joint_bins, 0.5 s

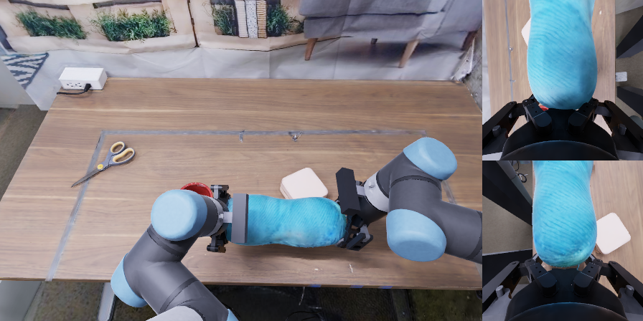R joints -199 -92 133 -126 -73 -108, 407 -175 99, 2 30 -95, 100 -5 0, 85. L joints -222 -90 145 -172 -84 54, 422 82 101, 40 -22 -89, -91 4 -41, 85. Camera 91 47 795, 58 0 -81, 1 -100 0

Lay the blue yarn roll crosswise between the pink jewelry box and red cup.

131 139 132 114 127 127 255 126 141 136 106 131 123 255
